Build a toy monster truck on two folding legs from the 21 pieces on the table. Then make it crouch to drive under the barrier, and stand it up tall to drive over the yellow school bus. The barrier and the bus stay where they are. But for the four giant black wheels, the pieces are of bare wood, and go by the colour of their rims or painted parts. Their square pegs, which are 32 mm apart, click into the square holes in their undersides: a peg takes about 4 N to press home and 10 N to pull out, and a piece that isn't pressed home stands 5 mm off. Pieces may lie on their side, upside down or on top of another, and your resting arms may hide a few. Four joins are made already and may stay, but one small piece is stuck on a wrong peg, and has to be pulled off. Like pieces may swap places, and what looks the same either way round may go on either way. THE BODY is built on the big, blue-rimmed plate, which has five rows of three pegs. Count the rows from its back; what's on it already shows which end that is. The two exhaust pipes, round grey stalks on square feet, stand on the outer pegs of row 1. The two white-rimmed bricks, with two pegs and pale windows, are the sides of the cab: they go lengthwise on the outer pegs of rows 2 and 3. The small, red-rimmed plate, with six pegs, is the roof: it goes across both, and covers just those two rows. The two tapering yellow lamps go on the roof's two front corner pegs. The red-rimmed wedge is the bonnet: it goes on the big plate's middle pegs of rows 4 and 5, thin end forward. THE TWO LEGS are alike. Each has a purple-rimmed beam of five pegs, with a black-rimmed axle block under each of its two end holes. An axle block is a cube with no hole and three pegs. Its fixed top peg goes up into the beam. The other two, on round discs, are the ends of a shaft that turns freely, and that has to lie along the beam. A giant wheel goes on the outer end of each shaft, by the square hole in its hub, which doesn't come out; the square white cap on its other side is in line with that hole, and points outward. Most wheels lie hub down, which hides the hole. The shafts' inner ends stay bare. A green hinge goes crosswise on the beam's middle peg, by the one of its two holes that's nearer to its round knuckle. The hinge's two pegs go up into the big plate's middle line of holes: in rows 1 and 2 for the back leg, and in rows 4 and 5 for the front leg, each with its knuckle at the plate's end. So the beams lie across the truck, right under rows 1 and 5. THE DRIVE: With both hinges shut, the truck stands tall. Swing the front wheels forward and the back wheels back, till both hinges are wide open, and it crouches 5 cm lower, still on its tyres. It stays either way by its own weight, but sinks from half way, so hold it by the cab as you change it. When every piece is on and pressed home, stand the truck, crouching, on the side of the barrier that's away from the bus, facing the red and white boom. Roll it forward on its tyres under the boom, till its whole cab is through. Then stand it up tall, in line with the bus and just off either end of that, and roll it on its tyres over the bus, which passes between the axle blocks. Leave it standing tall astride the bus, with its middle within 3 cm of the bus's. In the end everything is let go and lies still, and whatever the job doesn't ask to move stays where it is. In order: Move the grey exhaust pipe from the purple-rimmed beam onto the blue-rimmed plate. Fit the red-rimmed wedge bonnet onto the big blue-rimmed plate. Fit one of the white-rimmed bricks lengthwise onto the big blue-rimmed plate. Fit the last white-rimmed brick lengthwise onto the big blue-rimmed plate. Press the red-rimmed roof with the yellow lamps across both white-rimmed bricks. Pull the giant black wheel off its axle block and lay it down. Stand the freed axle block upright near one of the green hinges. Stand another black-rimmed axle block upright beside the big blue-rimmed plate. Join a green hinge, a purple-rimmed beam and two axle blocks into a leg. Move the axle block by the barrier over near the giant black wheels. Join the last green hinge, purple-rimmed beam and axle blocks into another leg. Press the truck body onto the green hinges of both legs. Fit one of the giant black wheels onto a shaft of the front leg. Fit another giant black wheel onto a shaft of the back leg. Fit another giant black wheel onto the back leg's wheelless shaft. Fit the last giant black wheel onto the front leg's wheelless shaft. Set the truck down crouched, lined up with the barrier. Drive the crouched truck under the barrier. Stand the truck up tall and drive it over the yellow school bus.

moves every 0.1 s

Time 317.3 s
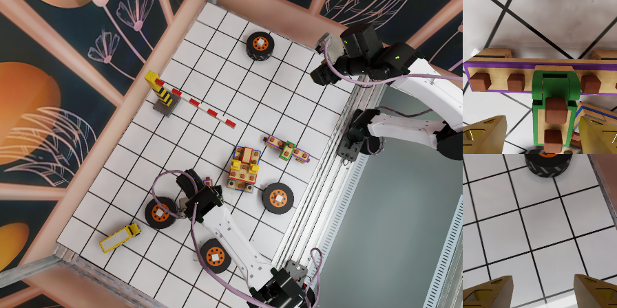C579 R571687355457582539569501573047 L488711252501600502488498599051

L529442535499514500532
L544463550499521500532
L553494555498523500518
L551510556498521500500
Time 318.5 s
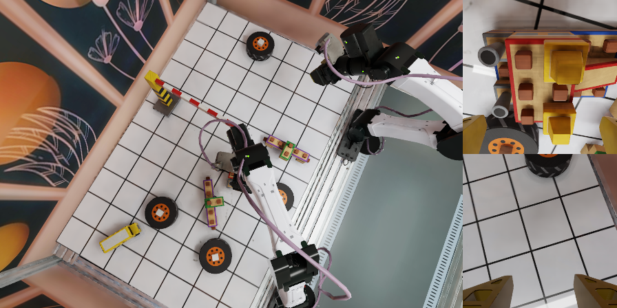C579 R571687355457582539569501573047 L515706278500600505524495597082

L497503504
L497503503
L497503503
L497502503
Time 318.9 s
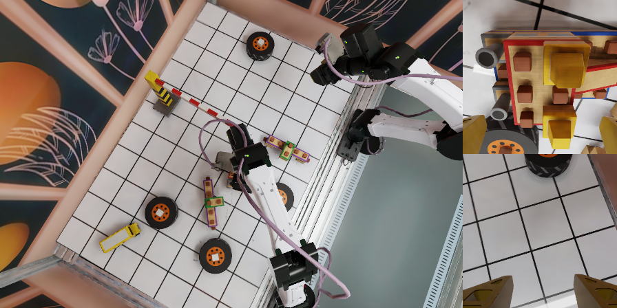C579 R571687355457582539569501573047 L515707279500600505524495597082

L497499503
L497497503
L498496503
L498497501
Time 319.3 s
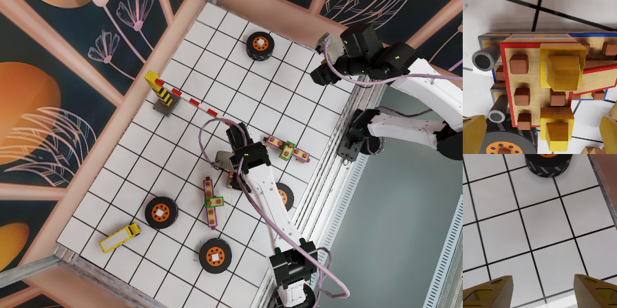C579 R571687355457582539569501573047 L515707279500600505525495597082

L498498500
hold
hold
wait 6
L499508502501500502500
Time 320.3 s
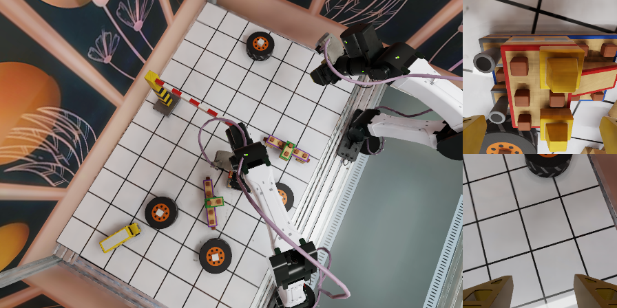C579 R571687355457582539569501573047 L515707280499600506525495597082

L496516504502499503500
L497523502
L499526499499499502500
L500523498
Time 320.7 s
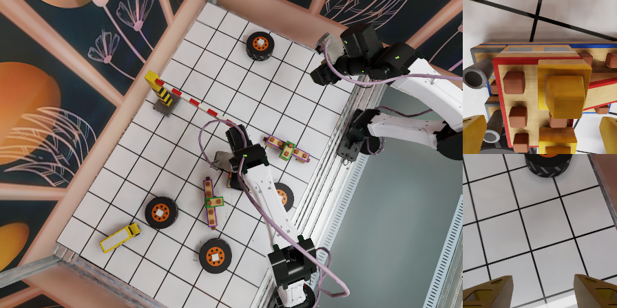C579 R571687355457582539569501573047 L514711280497600506525495597082

L501521499
L502521496498499499500
L504519494497499498500
L503514495
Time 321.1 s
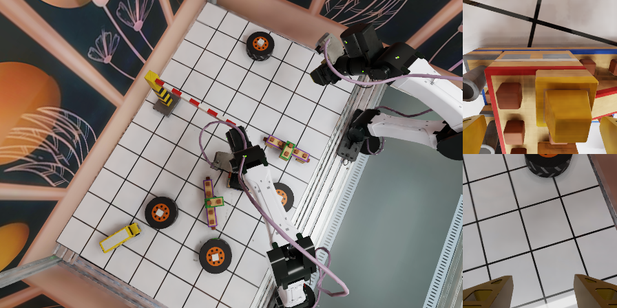C579 R571687355457582539569501573047 L513715280496600507525494597082

L504514494497499499500
L504513494497499498500
L504513494497499498500
L504512494497499498500
